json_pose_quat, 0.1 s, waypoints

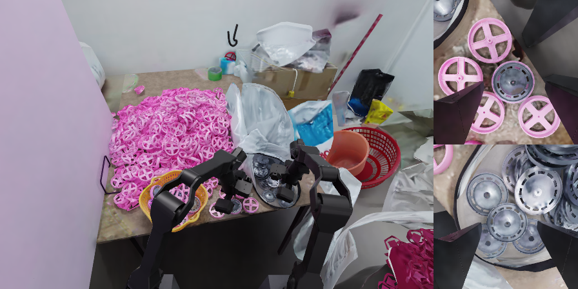R 382 -258 41, 6 14 -99, 93 -38 0, 68. L 317 -53 49, -11 -26 -96, -92 39 0, 74. Camera -124 31 836, 69 -1 -72, 0 -100 2
{"right": {"position": [0.382, -0.258, 0.041], "rotation": [0.042, -0.827, -0.556, -0.065], "gripper": 0.068}, "left": {"position": [0.317, -0.053, 0.049], "rotation": [0.118, 0.548, -0.824, 0.079], "gripper": 0.074}}

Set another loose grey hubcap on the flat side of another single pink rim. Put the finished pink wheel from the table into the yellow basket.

{"right": {"position": [0.381, -0.259, 0.032], "rotation": [0.048, -0.828, -0.556, -0.056]}, "left": {"position": [0.317, -0.053, 0.027], "rotation": [0.121, 0.547, -0.825, 0.078], "gripper": 0.076}}
